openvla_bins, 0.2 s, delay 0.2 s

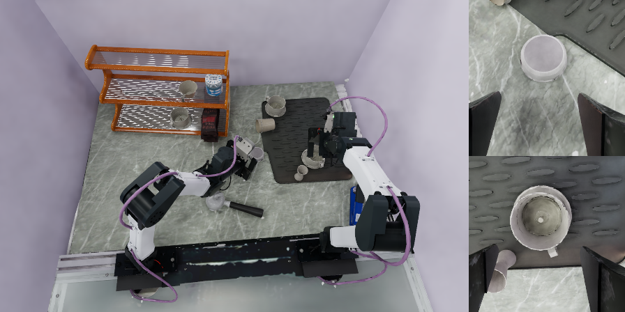R 319 -19 960, 0 -13 99, 100 2 0, 87. L 46 14 1017, 62 -41 67, 73 61 -31, 81. Camera 957, 0 -45 -89

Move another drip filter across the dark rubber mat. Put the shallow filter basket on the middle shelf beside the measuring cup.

128 131 140 128 128 128 255 136 124 140 128 128 128 233
